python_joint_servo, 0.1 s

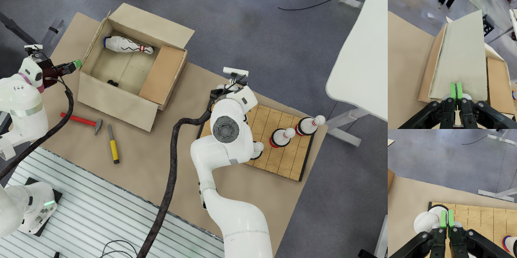R joints -18 17 42 -104 -30 149 27, 707 -150 201, 56 13 -82, 24 -97 0, 1. L joints -23 -16 17 -143 -103 173 70, 564 407 172, 78 -24 -58, 18 -79 58, 0. Camera 372 -188 1262, 15 9 -99, 44 -90 -1
right.servo_j([-0.309, 0.304, 0.733, -1.820, -0.521, 2.609, 0.480])
right.gripper.move(0.001)
left.servo_j([-0.397, -0.287, 0.305, -2.495, -1.795, 3.024, 1.215])
left.gripper.move(0.000)

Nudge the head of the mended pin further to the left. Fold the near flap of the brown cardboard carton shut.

right.servo_j([-0.312, 0.307, 0.735, -1.818, -0.518, 2.611, 0.475])
right.gripper.move(0.000)
left.servo_j([-0.392, -0.216, 0.258, -2.441, -1.997, 3.031, 1.372])
